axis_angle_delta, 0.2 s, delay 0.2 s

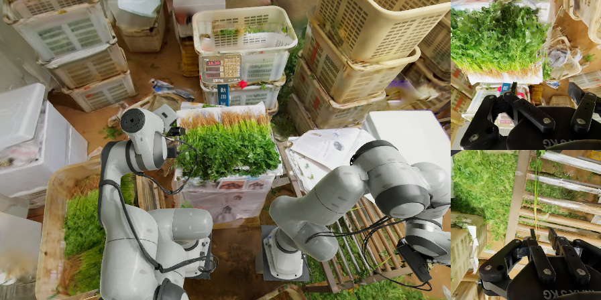R -59 -712 111, -1 0 -100, 91 41 -1, 28. L 348 280 441, 47 -2 -88, -1 100 -3, 88. Camera -183 29 1231, 50 2 -87, 2 -100 -2

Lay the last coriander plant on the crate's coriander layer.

right position: -0.2 -0.4 -1.7; rotation: -0.50 -0.87 0.05 0.5; gripper: 2.8
left gripper: 8.8
